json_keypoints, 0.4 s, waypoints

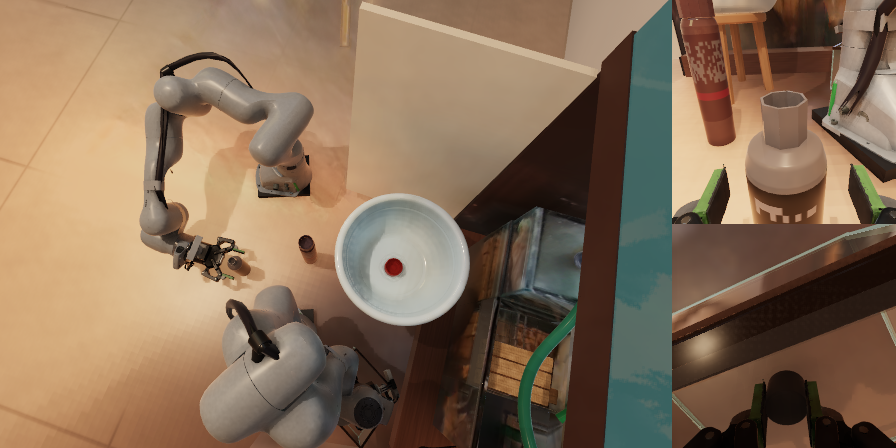R 200 -489 26, -1 1 -100, 34 -94 -1, 31. L -184 -68 105, 93 -36 -7, -36 -93 0, 88. Camera 137 -314 1310, 1 30 -95, 100 -5 0
{"right": {"points": [201.2, -490.3, 146.1, 191.7, -464.9, 26.5, 208.8, -512.8, 25.8]}, "left": {"points": [-295.1, -24.4, 113.1, -203.1, -117.9, 104.8, -164.1, -17.7, 104.9]}}

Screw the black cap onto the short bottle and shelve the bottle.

{"right": {"points": [201.3, -491.4, 146.1, 197.6, -480.2, 26.3, 204.2, -499.1, 26.0]}, "left": {"points": [-293.5, -23.8, 112.9, -201.2, -116.8, 101.6, -162.6, -16.4, 102.5]}}
